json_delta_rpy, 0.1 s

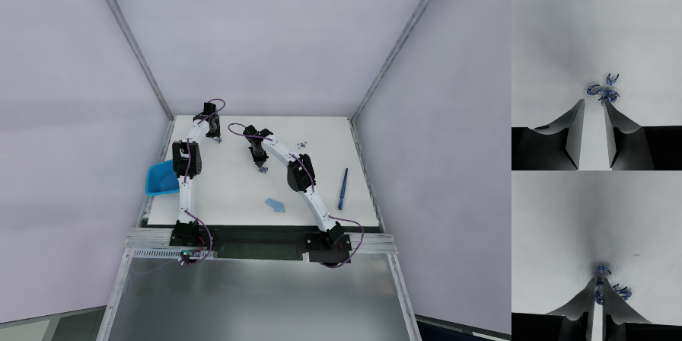R 400 10 15, 19 5 -98, 31 -95 1, 10. L 572 274 42, 53 5 -85, 9 -100 0, 27. Camera -161 13 952, 49 2 -87, 3 -100 0

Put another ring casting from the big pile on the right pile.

{"right": {"position": {"x": 3.2, "y": -6.3, "z": 5.8}, "rotation": {"roll": 0.2, "pitch": -0.7, "yaw": 0.0}, "grip": 0.00}, "left": {"position": {"x": -4.9, "y": -9.8, "z": 4.7}, "rotation": {"roll": 0.0, "pitch": -0.4, "yaw": 0.0}}}
